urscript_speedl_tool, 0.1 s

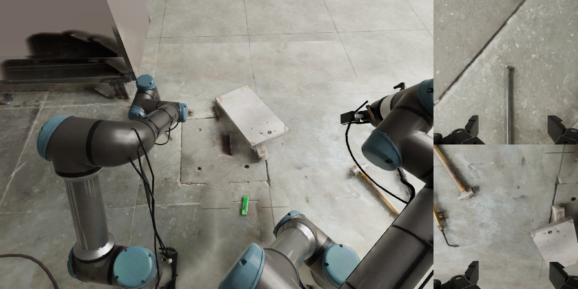R 410 636 479, 2 88 48, -100 2 1, 88. L -298 1046 762, 0 100 0, -72 0 -70, 88. Camera 1075, -2 84 53, 100 2 0

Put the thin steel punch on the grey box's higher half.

speedl(in_tool([0.000, 0.000, 0.000, 0.00, 0.00, 0.00]), a=5) # right
rq_move(0) # right
speedl(in_tool([-0.005, -0.002, 0.008, 0.00, 0.00, 0.00]), a=5) # left
rq_move(12) # left
